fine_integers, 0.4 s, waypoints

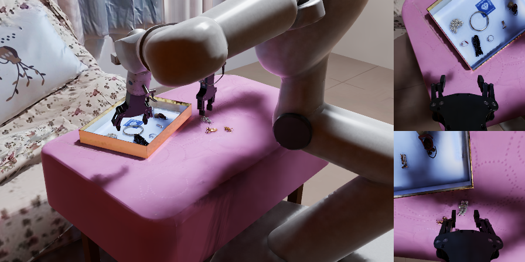R 335 -114 46, 5 0 -100, -11 -99 0, 38. L 402 212 132, 35 -25 -90, -59 -81 0, 69. Camera -234 1141 704, 38 -79 -47, -90 -43 0
33452,-11410,4612,31336,-1722,720,3843,40208,21245,13232,27937,-9143,6309,6867

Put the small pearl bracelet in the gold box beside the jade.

33525,-11242,1472,31360,-1737,-10,3856,40208,21251,13237,27942,-9145,6302,6935
